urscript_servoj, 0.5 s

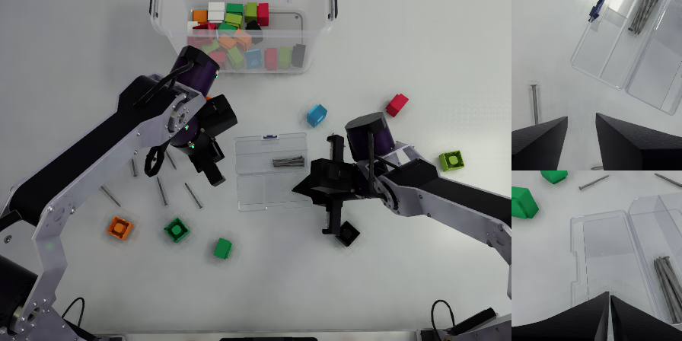R joints 25 104 41 -2 -35 -51, 265 -62 21, 8 66 -75, 99 -12 1, 0. L joints -27 112 78 -48 7 34, 331 96 57, 5 -17 -98, -89 -46 3, 23. Camera 119 6 751, 24 1 -97, -3 -100 -2
servoj([0.4281, 1.8066, 0.7137, -0.0265, -0.6059, -0.8939]) # right
rq_move(255) # right
servoj([-0.4680, 1.9595, 1.3544, -0.8367, 0.1222, 0.5975]) # left
rq_move(188) # left

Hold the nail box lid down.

servoj([0.4129, 1.8460, 0.6856, 0.0293, -0.6187, -0.8979]) # right
rq_move(254) # right
servoj([-0.4329, 2.1635, 1.6759, -1.0785, 0.0006, 0.5667]) # left
rq_move(187) # left
